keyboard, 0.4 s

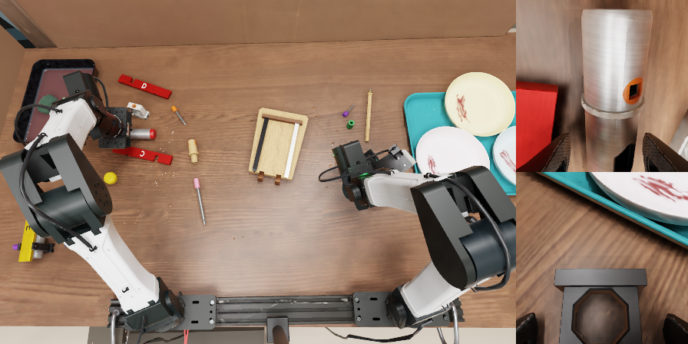R 310 782 266, 62 66 42, 56 0 -83, 77. L -376 773 379, 0 97 26, 2 -26 97, 45. Camera 795, -2 95 32, 100 3 0

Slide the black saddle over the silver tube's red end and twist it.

R> x5 L> s1 x4
